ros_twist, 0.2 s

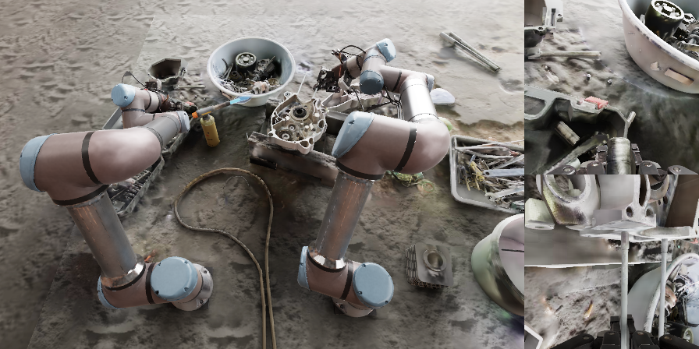R 780 -175 196, 21 64 -74, 23 71 67, 8. L 703 415 132, 53 -31 -79, -21 -95 23, 24. Camera -112 14 1028, 49 3 -87, 3 -100 -1

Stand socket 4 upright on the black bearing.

right_twist: {linear: {x: 0.000, y: 0.000, z: 0.000}, angular: {x: 0.00, y: 0.00, z: 0.00}}
right_gripper: {position: 0.000}
left_twist: {linear: {x: 0.065, y: -0.206, z: 0.083}, angular: {x: -0.55, y: 0.50, z: 0.29}}
left_gripper: {position: 0.000}
